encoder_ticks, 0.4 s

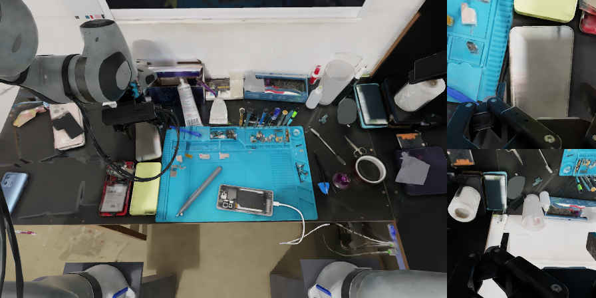R joints -5 -62 -6 -161 -3 126 -8, 347 -366 389, 45 -2 -89, 0 100 -3, 88. L joints -3 19 -4 -135 -5 139 -12, 437 235 29, -26 -4 -97, -18 98 1, 85. Camera 73 -5 711, 42 0 -91, -1 -100 0
1992,1340,1985,216,2016,3479,1962,88,2012,2262,2003,512,1991,3629,1906,85

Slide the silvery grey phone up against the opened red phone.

1992,1340,1985,216,2016,3479,1962,88,2011,2292,2004,526,1990,3643,1907,85
